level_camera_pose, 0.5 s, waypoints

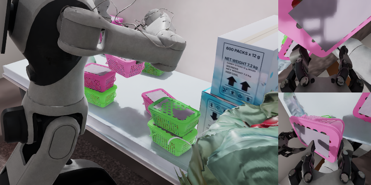R -20 526 1301, -37 81 45, 52 58 -63, 61. L -166 526 1368, 13 90 -42, 21 -44 -88, 83. Camera 833, -1 49 87, 100 1 0
R495631575463581545552558437061 L459632592513590458521456412083

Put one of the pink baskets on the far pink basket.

R508631568466580549545560434056 L477631585510589456509455411080
